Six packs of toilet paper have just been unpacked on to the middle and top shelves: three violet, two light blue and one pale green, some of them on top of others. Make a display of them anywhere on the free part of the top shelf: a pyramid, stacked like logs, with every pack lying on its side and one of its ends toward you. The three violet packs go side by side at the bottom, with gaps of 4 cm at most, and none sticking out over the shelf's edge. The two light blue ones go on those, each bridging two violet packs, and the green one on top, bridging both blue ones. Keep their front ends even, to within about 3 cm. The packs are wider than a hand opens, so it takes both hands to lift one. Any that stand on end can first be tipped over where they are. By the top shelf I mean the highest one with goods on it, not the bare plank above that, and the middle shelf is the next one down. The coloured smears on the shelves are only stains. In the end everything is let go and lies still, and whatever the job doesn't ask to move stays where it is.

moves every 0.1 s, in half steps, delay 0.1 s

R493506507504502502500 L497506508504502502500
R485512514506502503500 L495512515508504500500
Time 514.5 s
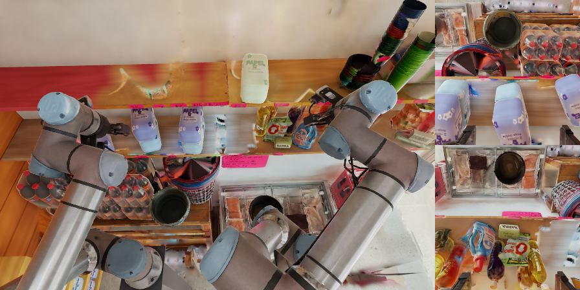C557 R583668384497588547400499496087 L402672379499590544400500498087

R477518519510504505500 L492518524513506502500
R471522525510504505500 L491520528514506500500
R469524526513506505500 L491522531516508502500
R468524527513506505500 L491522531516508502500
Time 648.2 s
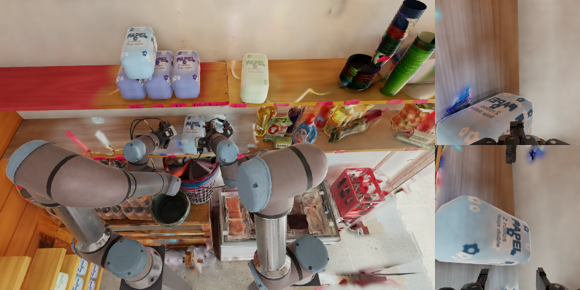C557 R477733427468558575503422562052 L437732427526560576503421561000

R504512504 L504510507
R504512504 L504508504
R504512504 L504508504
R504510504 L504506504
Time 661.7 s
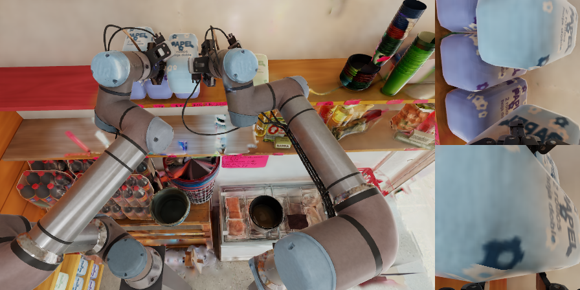C557 R479633426464554576499419558052 L449631424519556581498418557000

R490492542 L506500544496504498500
R490496542 L507504546496504498500
R490500542499500501500 L507508546
R490502542 L507512546
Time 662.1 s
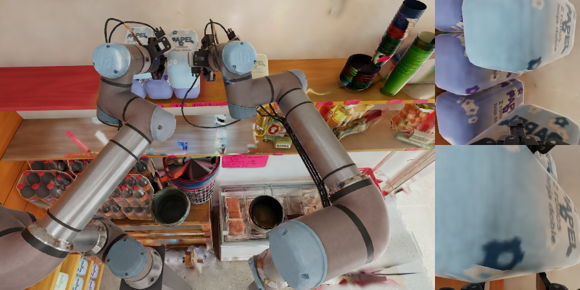C557 R479633431464555575499419559052 L448631429520556580498418558000

R490504542 L507514546497504500500
R490506542497498503500 L507514546
R490506542 L507514546496504498500
R489506541 L507514543
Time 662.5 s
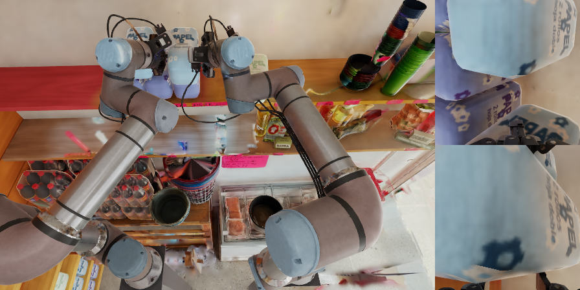C557 R478634436465556575499420560052 L448632435520557580499419559000

R489508541499498501500 L507518543
R489510541 L506520541
R489512538 L507522540497502500500
R489512535499498501500 L507522537
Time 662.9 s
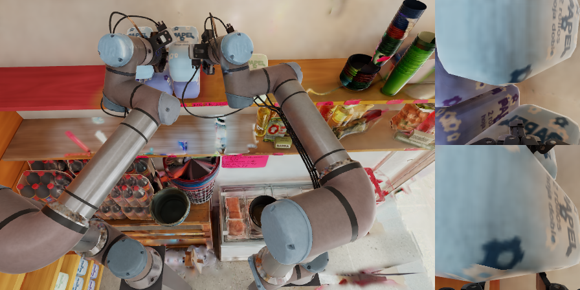C557 R478636442464557574499420561052 L448634441520558579498420559000

R489512532 L507520534
R489510529 L507518531
R489508527 L508518529
R489508524 L508516526497504500500
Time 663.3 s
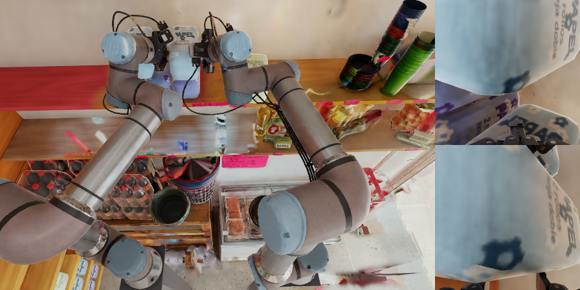C557 R478638446465557574499421561052 L447636445520558579499420560000

R489506521 L508514523
R490504518 L508514520
R491504517 L509512519
R491502514 L509510516
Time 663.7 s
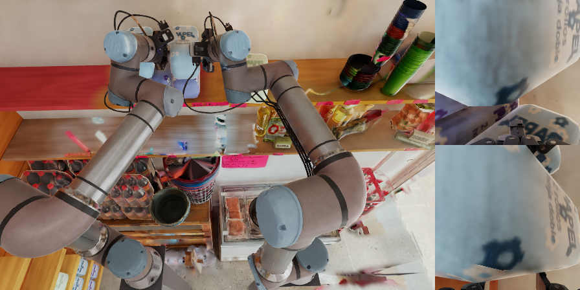C557 R478640450464557574500421561052 L447638448520559578499420561000

R490502512 L508510514
R490500510499498501500 L508510512
R490500510 L508508512
R490500507 L508508509
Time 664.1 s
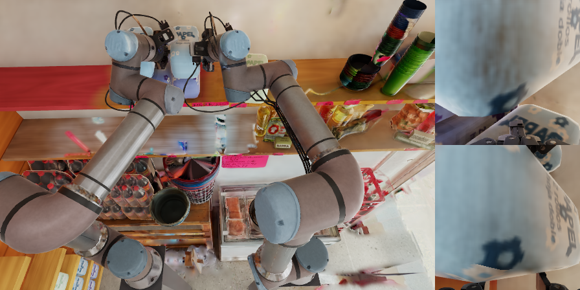C557 R478641451464558574499421561052 L447639450520559578499420561000

R490500507 L508508509
R491500505 L510508507
R491500505 L510508507
R490498504 L508508506
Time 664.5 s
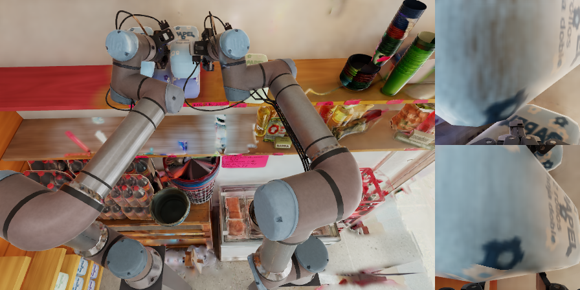C557 R477642453465558573499422562052 L447640451520559578499420561000

R490498504 L510506505
R490498504 L510506505
R490498504 L510506505
R491498503 L510506505
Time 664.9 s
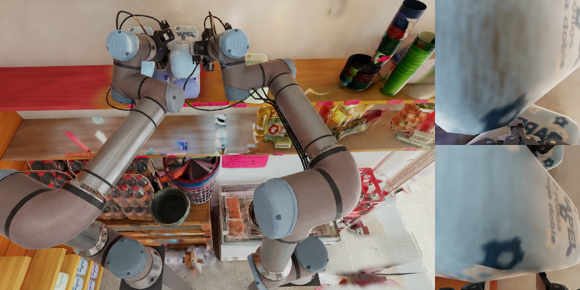C557 R477642454465558573499422562052 L447640452520559578499420561000

R491498503 L510506505
R491498503 L510506505
R490498504 L510506505
R490498504 L510506505
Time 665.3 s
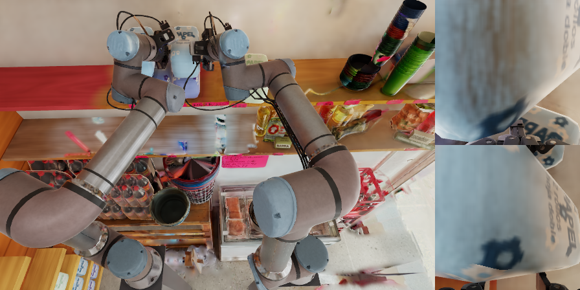C557 R477643454465558573500422562052 L447641453520559578499420560000

R490498501 L508506503
R492498500 L510506502
R492498500 L511506500
R492498497 L510506499
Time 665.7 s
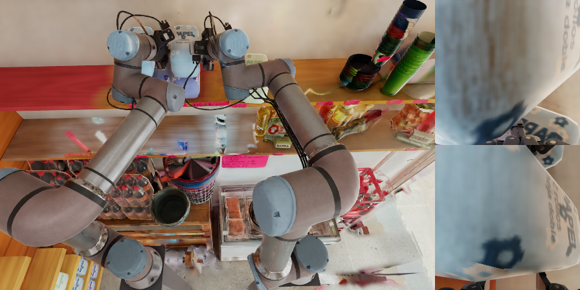C557 R477643455464558573500421562052 L447641453520559578499420560000

R492498497 L510506499
R492498497 L510506499
R492498497 L510506499
R492498497 L510506499
R497498497 L503504497
R506498497 L497504494
R507498499499498501505 L496496484
R507498502496498501505 L498490474499500499500
R508498503494498500505 L495482466
R507498504494498500505 L497482470
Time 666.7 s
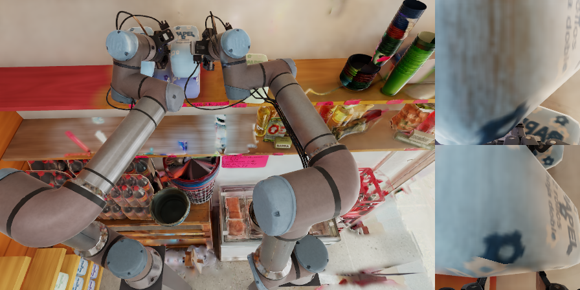C557 R478643455463558573499422562054 L447641452521559578499421561000

R504496504494498500509 L500482467
R501500507492498500507 L500480465499498499500
R500500508492498500507 L500478462
R500500508490496498507 L500476459499496501500
